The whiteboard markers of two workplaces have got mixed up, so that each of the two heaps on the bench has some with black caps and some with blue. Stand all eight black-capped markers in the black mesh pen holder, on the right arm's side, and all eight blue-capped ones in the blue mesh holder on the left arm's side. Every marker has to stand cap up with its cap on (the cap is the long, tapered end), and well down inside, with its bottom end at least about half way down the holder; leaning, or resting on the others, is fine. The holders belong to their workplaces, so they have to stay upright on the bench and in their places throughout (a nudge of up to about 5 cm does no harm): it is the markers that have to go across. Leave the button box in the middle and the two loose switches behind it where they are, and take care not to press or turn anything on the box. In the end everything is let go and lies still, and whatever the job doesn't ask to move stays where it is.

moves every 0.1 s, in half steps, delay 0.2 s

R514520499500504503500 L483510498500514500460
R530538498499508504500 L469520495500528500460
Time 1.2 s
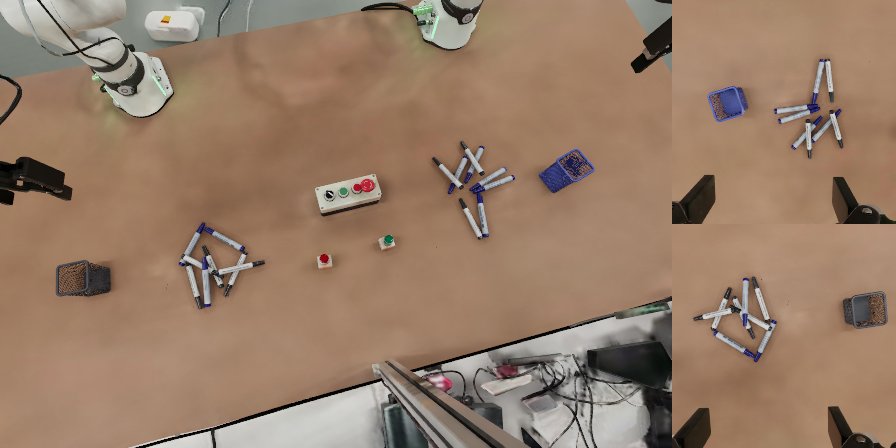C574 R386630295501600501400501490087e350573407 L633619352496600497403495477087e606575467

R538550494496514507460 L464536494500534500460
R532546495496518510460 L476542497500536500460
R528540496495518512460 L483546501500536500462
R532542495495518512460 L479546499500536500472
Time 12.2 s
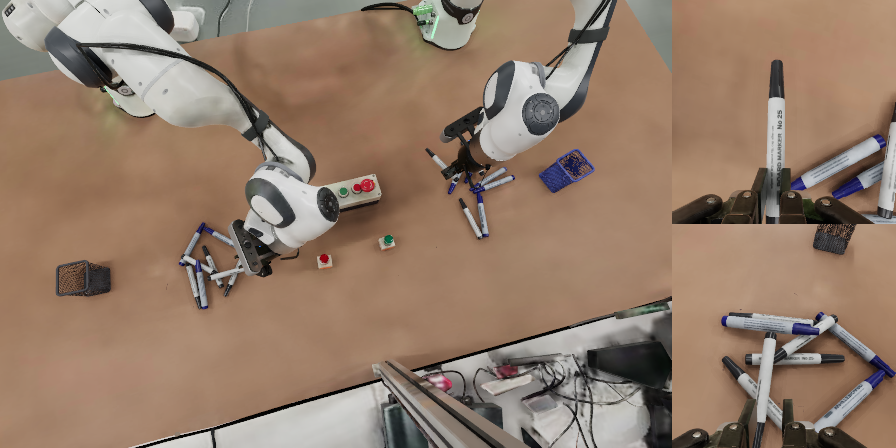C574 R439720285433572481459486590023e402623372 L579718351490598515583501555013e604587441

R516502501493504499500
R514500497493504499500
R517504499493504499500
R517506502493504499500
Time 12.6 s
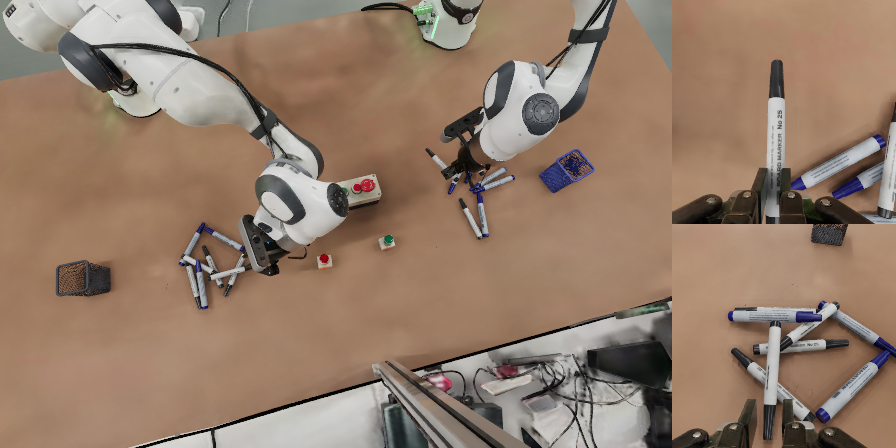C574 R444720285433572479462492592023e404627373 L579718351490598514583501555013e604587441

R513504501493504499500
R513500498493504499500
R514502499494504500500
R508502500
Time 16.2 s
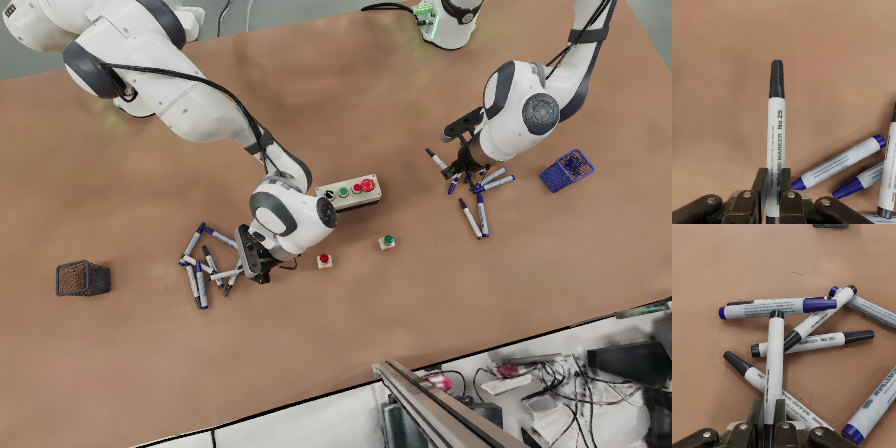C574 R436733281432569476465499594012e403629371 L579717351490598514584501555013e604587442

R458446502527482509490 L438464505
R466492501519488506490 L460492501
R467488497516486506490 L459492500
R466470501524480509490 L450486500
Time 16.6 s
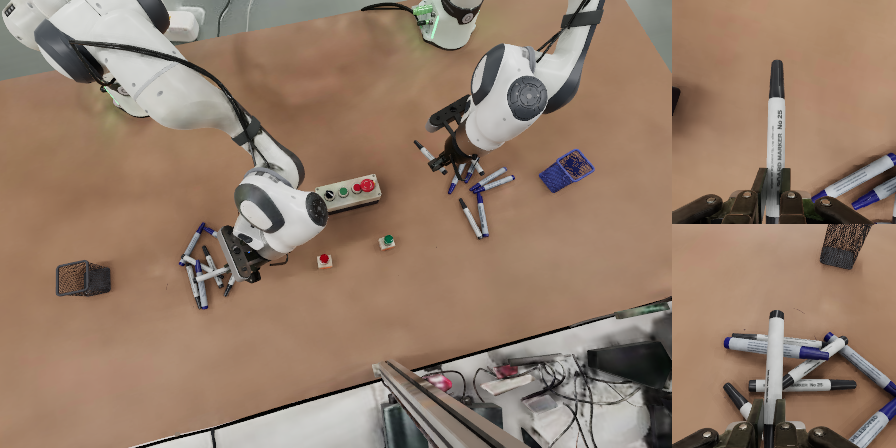C574 R430721280431569478457485589012e400620372 L568709352490598514584501555013e600585445

R468472503519488506490 L452488502
R465476497520488505490 L458490502499486499490
R459478503527480509490 L463494499496474499490
R448468501529478510490 L446490502496472499490
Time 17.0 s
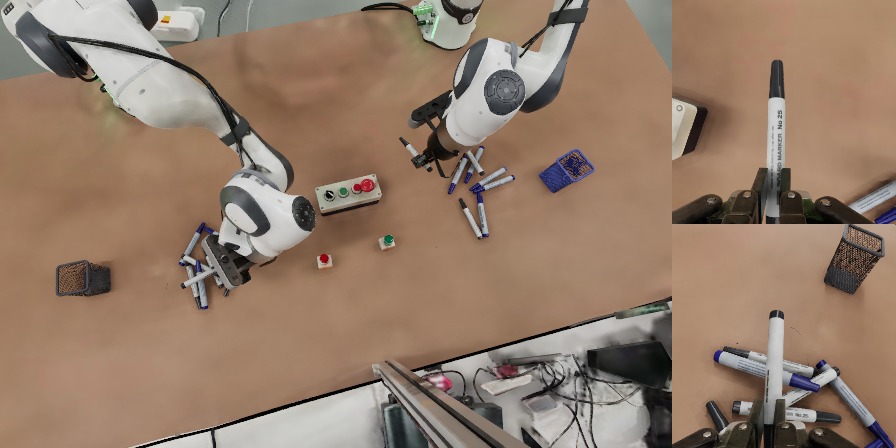C574 R424717279430569480449470581012e396616371 L558706353490598514582501557013e598584445

R448464498530478509490 L446492505497472497490
R448470498532478510490 L459494500496472499490
R448474501532480510490 L459496500496472499490
R449472499530480509490 L455494504497472500490
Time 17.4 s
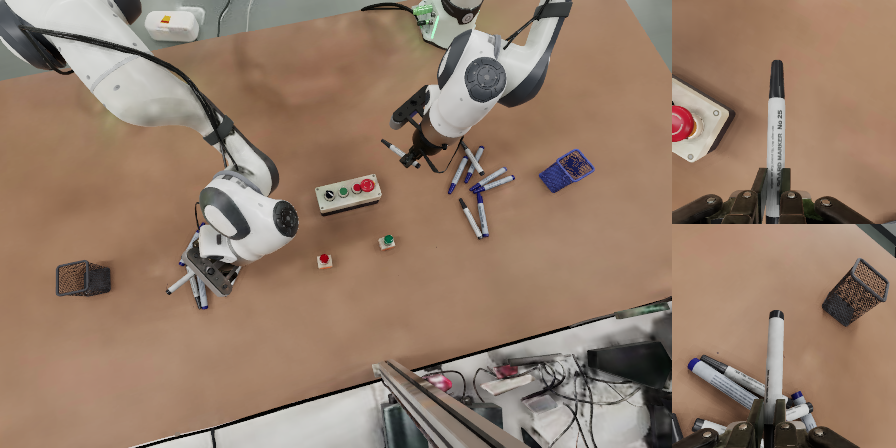C574 R414712279428567484440451563012e391611371 L548704353488599510569501572013e595583447

R448470501531478507490 L452494502497472500490
R448470501531478507490 L456494500497472500490
R448470501531480507490 L456496500497472500490
R449472499531480507490 L455496502497472500490
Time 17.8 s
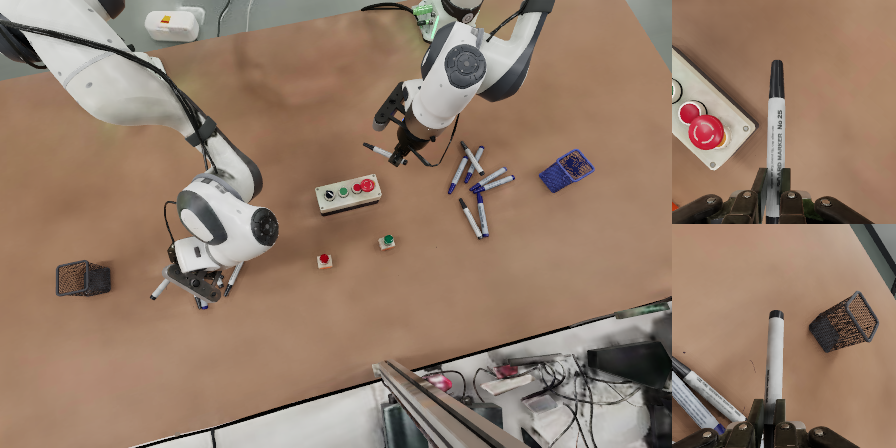C574 R403708278426566488435435539012e386607370 L538703353486599505552503585013e592583449

R449472499531478507490 L456496500496472502490
R448472501533478506490 L456498500496472502490
R448472501531480505490 L456496500499472501490
R446472499531480505490 L455498502499472501490
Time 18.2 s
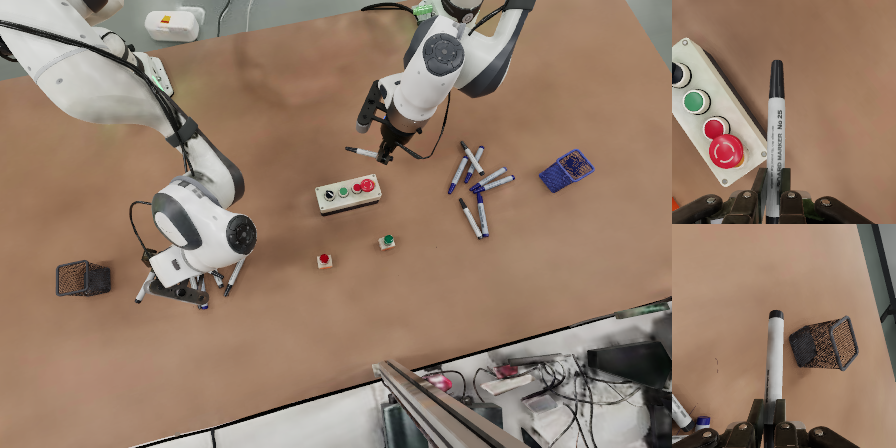C574 R393703278424565491435425512012e381603370 L528702354485599500533505594013e589582449

R446474499533480506490 L456498497497472503490
R446474502533480506490 L456500497496472502490
R448474501531480505490 L455500499499472501490
R448474501531480505490 L452498499499472501490
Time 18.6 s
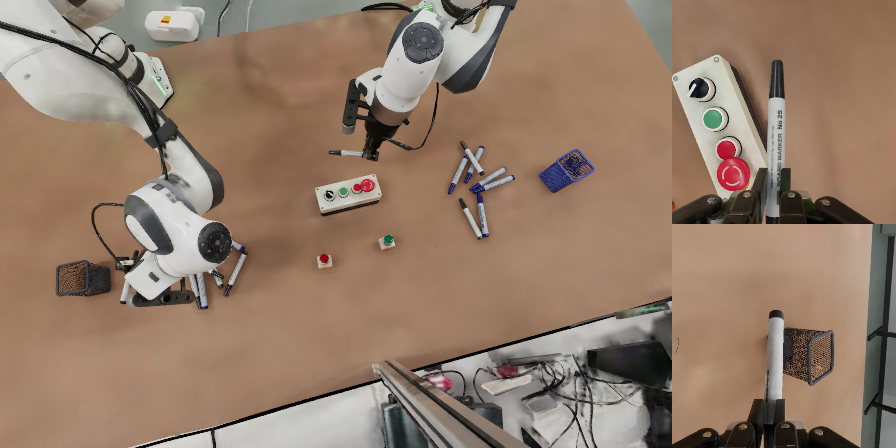C574 R382699277423563495438423484012e377600370 L519701355483598496513506599013e587583450

R448474501533480503490 L453500497497472503490
R446476499534480504490 L455502496497472503490
R445476501533480503490 L453502497499472504490
R446476502533480503490 L455500496499472504490
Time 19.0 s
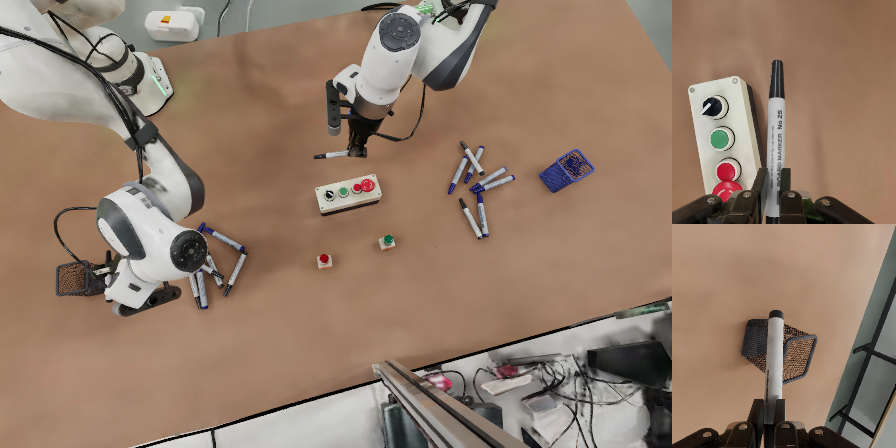C574 R371695276422562499444429457012e372597370 L509700355482598492492507599013e583583450

R448476501533480503490 L455500496496474504490
R446476499534480502490 L453500497497474506490
R445478501534482502490 L453500497499472504490
R446478502534482502490 L455502496499472504490
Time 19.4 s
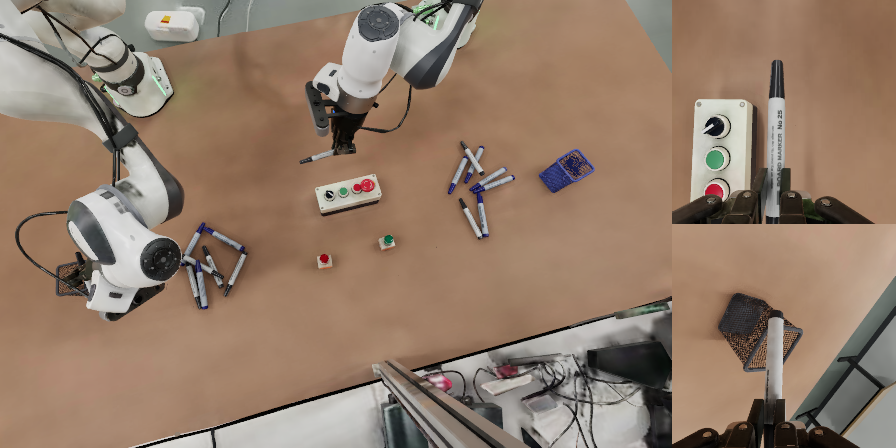C574 R359691276420560502454442433012e368595370 L499699356480597487471507596013e579584450

R446478502534482502490 L452500496499472504490
R446482502533482500490 L452502499499472507490
R443482502533482500490 L455502496499472507490
R468488503518488501490 L473502494497486503490
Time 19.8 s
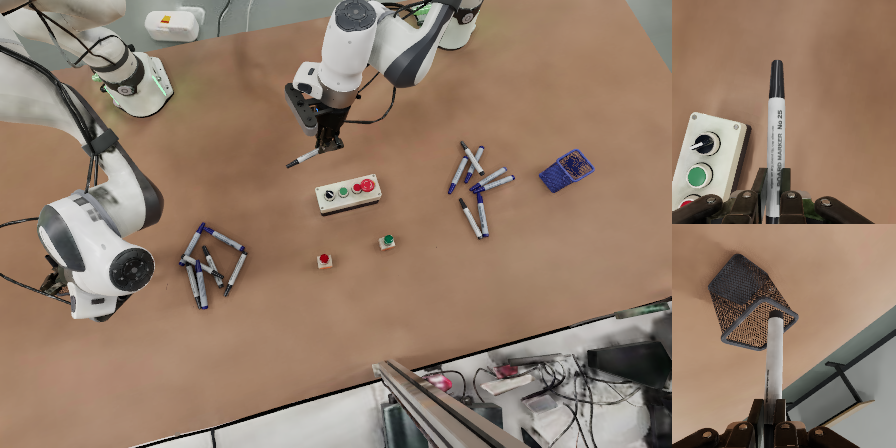C574 R348687276419559506465461415012e364594370 L489699356479596483452505587013e575586449

R475490501517490499490 L474502495499488501490
R472490504521488501490 L476500494499482504490
R462490503521490501490 L469502498499484504490
R476492502511494500490 L480504498499490501490
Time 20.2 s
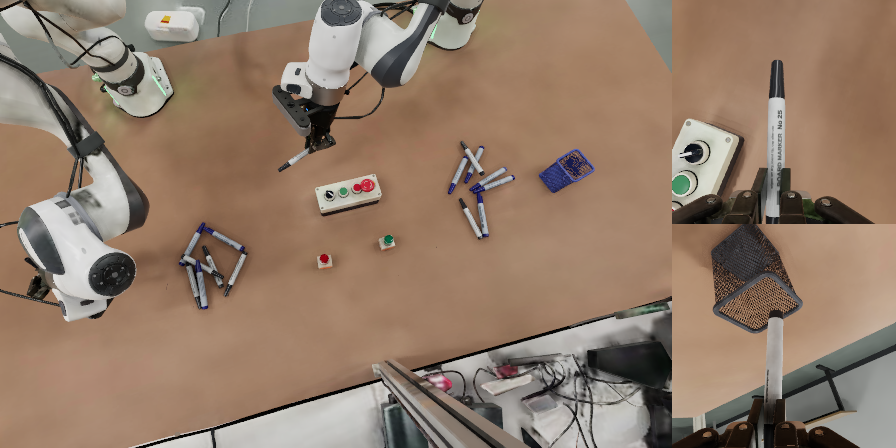C574 R341686276419558508474477406012e362593370 L483699356478596480440503580013e572587449

R487496502508494500490 L488502492499492501490
R485496505511494500490 L487502493500492503490
R480498504511494500490 L483502498500492503490
R482498502508494500490 L484504496499492501490
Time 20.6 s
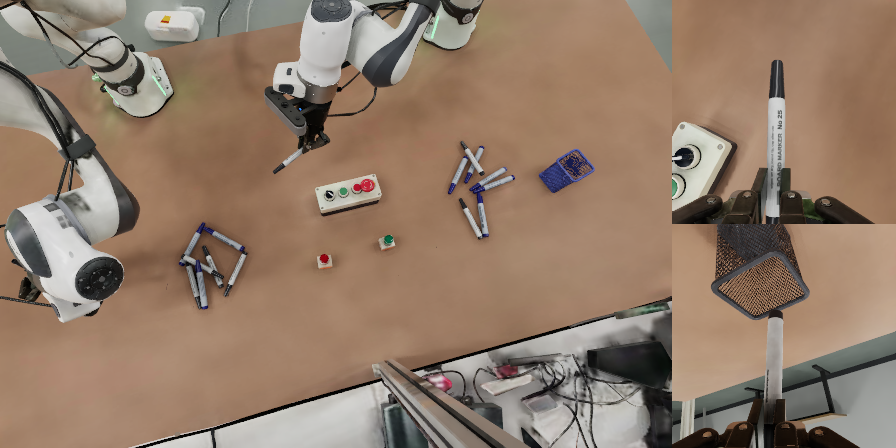C574 R336686276418557510479486403012e360593369 L479699356478595478434502575013e570588449

R486498503508494500490 L486502495499492501490
R486496506508496500490 L487502496499492501490
R483494503508496500490 L487502496499494501490
R490494502506496500490 L493502496
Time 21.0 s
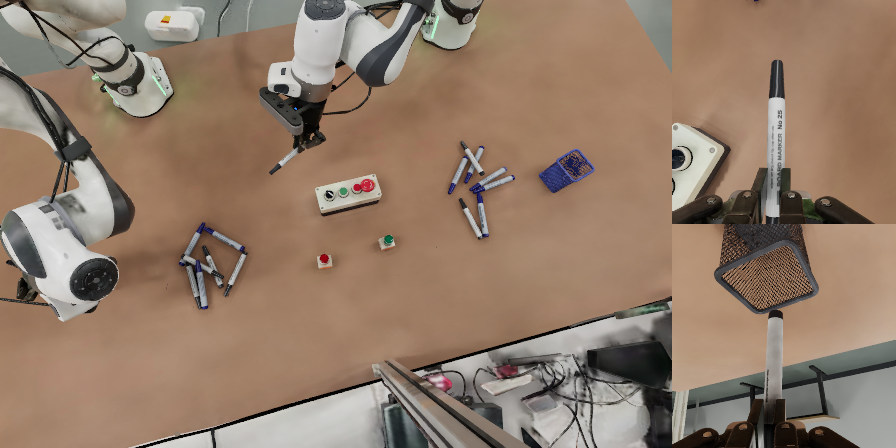C574 R332686276418556511482493402012e359593369 L476699356478595477430501571013e568589449

R497496503 L496504496
R500496503 L500504494
R500494503 L500502494
R499494501 L498502496
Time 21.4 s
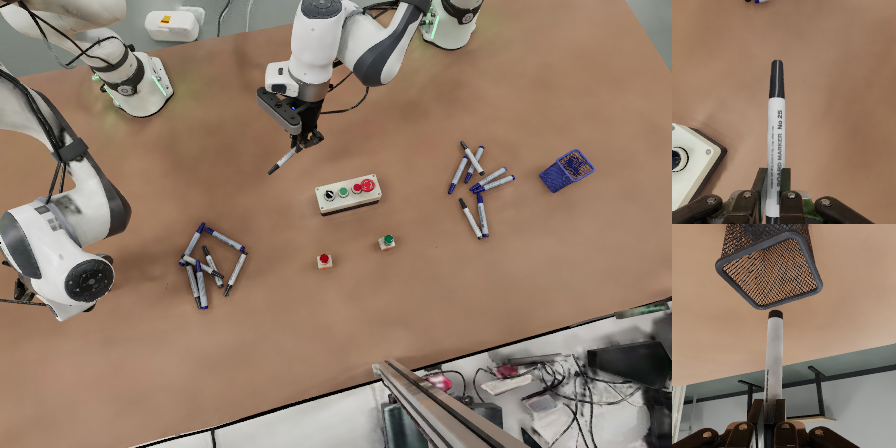C574 R331686276418556511484496401012e359593369 L475699356478595477428500570013e568590449

R499494501 L498502496
R500496503 L498502496
hold
hold
hold
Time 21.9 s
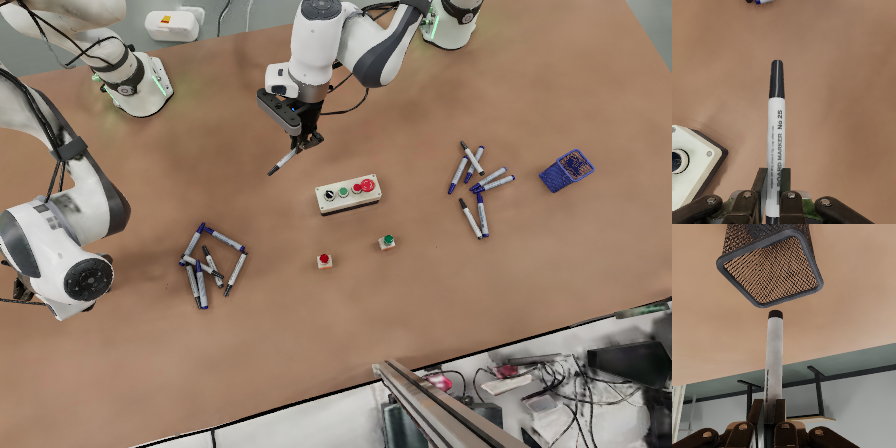C574 R331686276418556511484496401012e358593370 L474699356478595476428501570013e567590448

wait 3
R492510506
R485520510
R486544506
R494560500
R501566496
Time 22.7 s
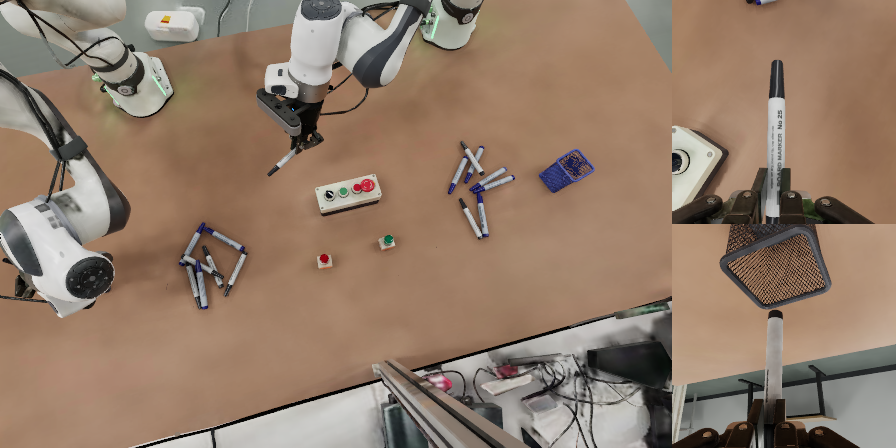C574 R329688278418556511484497401012e358593369 L474699355478595476428501570013e567590448

R500558497
R500542497
R500534497
R500522497
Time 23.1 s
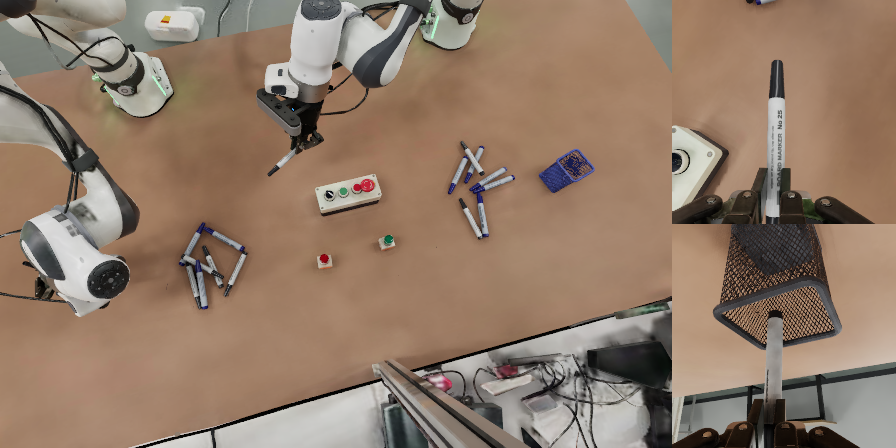C574 R329701278418556511484497401012e359596365 L474699355478595476428501570013e567590448

R500518497
R500516497
R500520497
R500520497
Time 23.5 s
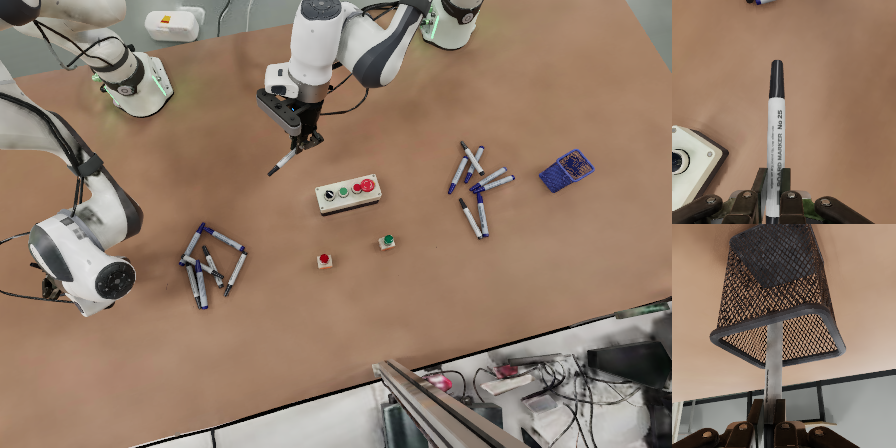C574 R329705278418556511484496401012e359598364 L475699355478595476428501570013e567590448

R498516496
R500516497
R500512497
R500508497500500500514
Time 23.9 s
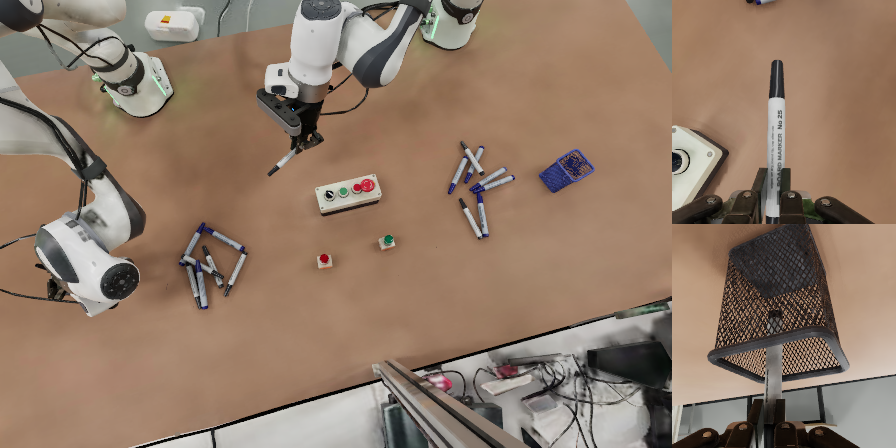C574 R329708278418556511484496401012e359600363 L475699355478595476428501570013e567590448

R500506497500500500512
R500506497500500500512
R500506497500500500505
R500502497
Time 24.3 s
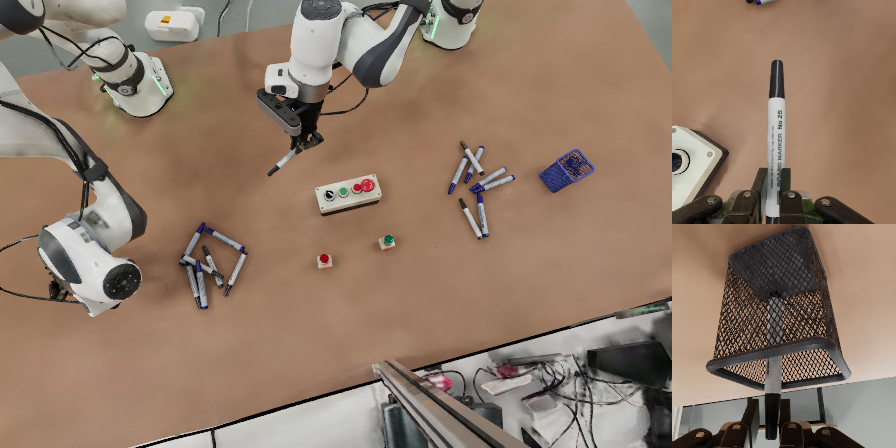C574 R329710278418556511484497401022e359600362 L474699355478595476428501570013e567590448

hold
hold
hold
hold
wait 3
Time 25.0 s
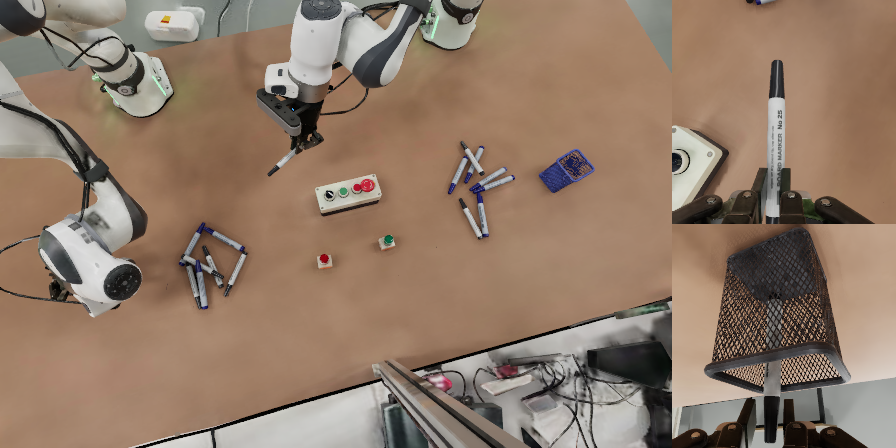C574 R329710278418556511484497401024e360600362 L474699355478595476428501570013e567590448

R521480498501500499500
R542458498503500497500
R554444501504500496500
R554456515511498488515
R553474525518498481515
R552476529516498480512
